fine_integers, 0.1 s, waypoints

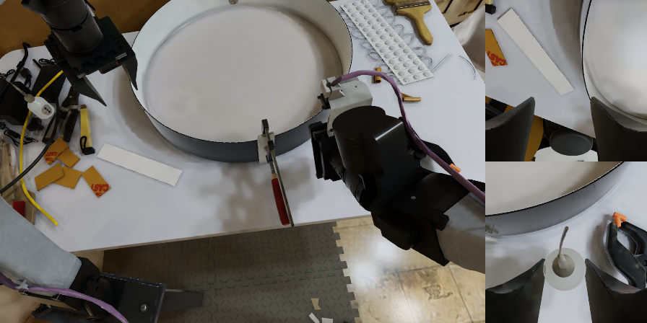R 326 -63 79, 78 30 -55, 39 -92 6, 41. L 344 327 172, 11 18 -98, 71 -70 -5, 59. Camera 58 5 560, 41 16 -90, 18 -98 -9
32600,-6327,7888,-25882,-5767,-14089,4060,34414,32659,17172,-27721,-11503,-2632,5868

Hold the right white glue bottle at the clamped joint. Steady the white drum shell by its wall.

31955,-7740,6456,-25624,-3654,-15573,0,34684,32082,17595,-27892,-12216,-2639,5958
